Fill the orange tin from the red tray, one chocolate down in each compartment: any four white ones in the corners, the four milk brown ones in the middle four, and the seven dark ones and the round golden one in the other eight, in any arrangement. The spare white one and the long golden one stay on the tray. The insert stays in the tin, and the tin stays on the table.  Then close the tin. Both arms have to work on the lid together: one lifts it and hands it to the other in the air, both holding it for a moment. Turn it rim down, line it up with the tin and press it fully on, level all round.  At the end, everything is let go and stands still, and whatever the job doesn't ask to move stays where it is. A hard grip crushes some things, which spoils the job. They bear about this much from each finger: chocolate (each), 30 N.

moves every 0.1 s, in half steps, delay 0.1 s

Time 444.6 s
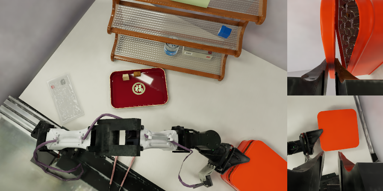C574 R592605222552570549569500427022 L592671238583514446489599509011

L501476495493496511490
L501480495493496509490
L506480499495494508490
L510482501494494506490
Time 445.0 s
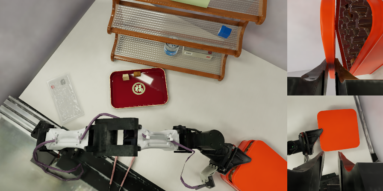C574 R592605222552570549569500427022 L592669238582517446485599507011

L512482504496494505490
L515482505496494505490
L518472506
L518474506
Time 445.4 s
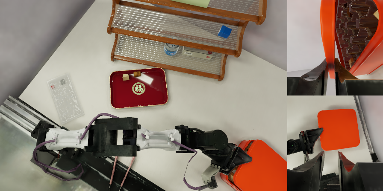C574 R592605222552570549569500427022 L593669239582520446479598505011

L519480505497496495490
L521482504499496494490
L518490503498498492490
L515496502498498489490
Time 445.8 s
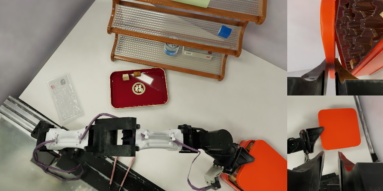C574 R592605222552570549569500427022 L595668239581523446475597503011

L513502502500498488490
L511504503500498488490
L511504503500498488490
L509504504500498488490
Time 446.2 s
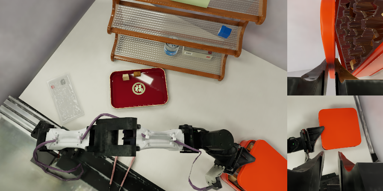C574 R592605222552570549569500427022 L595668239581522446476597503011

L504502500501498490490
L500502496501498490490
L498502492501498490490
L494502490501500490490
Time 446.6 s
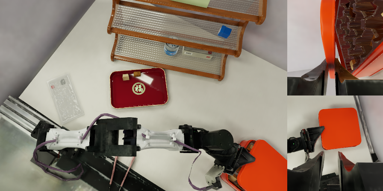C574 R592605222552570549569500427022 L595668239582522446476597503011

L490502492501498490490
L488500496500498493490
L487498494500498493490
L485496495
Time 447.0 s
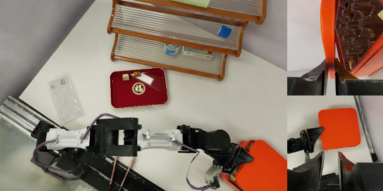C574 R592605222552570549569500427022 L595669239582520446478598503011

L484496496
L482494494
L487494494
L490494495
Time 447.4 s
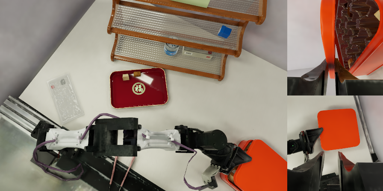C574 R592605222552570549569500427022 L593670239582519447479598503011

L492494495
L492494495
L494494494
L494494494
L494492494
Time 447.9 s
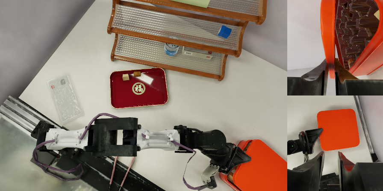C574 R592605222552570549569500427022 L593670239583519447480598503011

L497494495
L499494494
L501494495
L500494496
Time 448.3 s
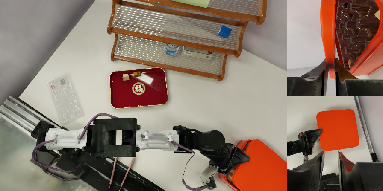C574 R592605222552570549569500427022 L592670239583519448479598503011

L501494497
L501494497
L501494497
L501494497
L501494497
L501494497
L501496497
L501496497
L501496497
L501496497
L501496497
L501496497
L501496497
L501496497
L499494498
L499490498
L497490499
L497490499501502497490
L495490499
L492492498501502495490
L492494498501502495490
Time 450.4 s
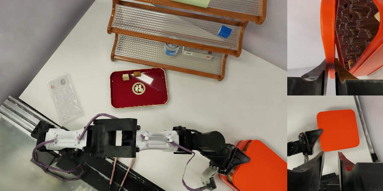C574 R592605222552570549569500427022 L592670239583519448479598503011

L492494498503502493490
L495494499503502493490
L495492499
L497492499
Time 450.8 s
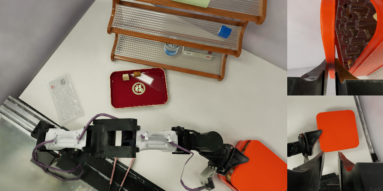C574 R592605222552570549569500427022 L591670238583518448480598503011

L497490499
L497490499
L497492499
L499490498
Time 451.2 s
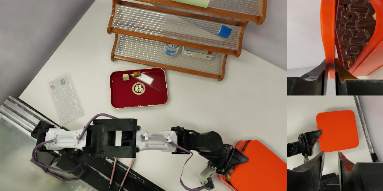C574 R592605222552570549569500427022 L591670238583518448481598503011

L499490498
L500490500
L500490500
L502492499
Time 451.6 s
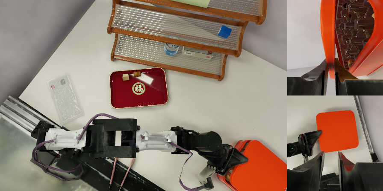C574 R592605222552570549569500427022 L590670238583518448481598504011

L502492499
L502492499
L502492499
L502492499
L502492499
L502492499
L502492499
L502492499
L502492499
L502492499
L502492499
L502492499
L500492500
L501492502
L501494502
L501494502
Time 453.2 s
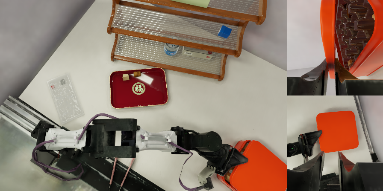C574 R592605222552570549569500427022 L590670238583518447481598504011

L501494502
L501492502
L503488501
L503488501
L503486501
L503484501
L504482502
L503482501
L504482502
L504484502
L505486504
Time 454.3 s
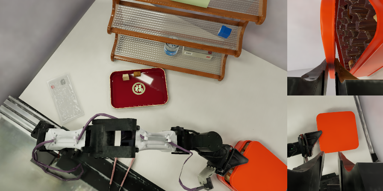C574 R592605222552570549569500427022 L590670238582518446481598504011

L505486504
L505486504
L505486504
L505486504
L505488504
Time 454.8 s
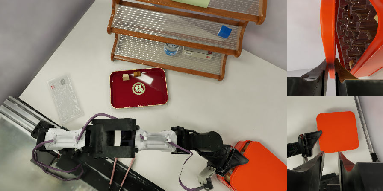C574 R592605222552570549569500427022 L590669238582518446481598504011

L503492505
L502498503
L500502504
L502504503
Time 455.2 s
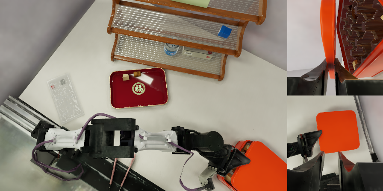C574 R592605222552570549569500427022 L590667238582517446482598504011

L502504503
L500504504
L502504503
L501504502
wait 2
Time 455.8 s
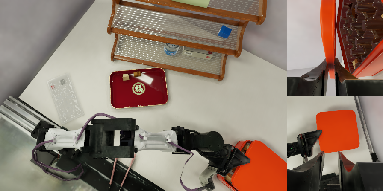C574 R592605222552570549569500427022 L591667238583517447482598504011

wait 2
L500504500
L500506500
L503508505
L503510510
L503510510
L502514508
L501518506
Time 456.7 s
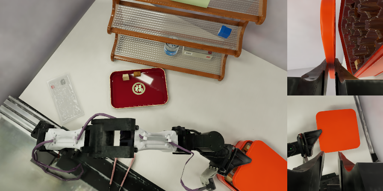C574 R592605222552570549569500427022 L591666238583517447483598504011

L500518504
L500518507
L500520507
L499520505
L498520501
L498518501
L498518501
L498518501
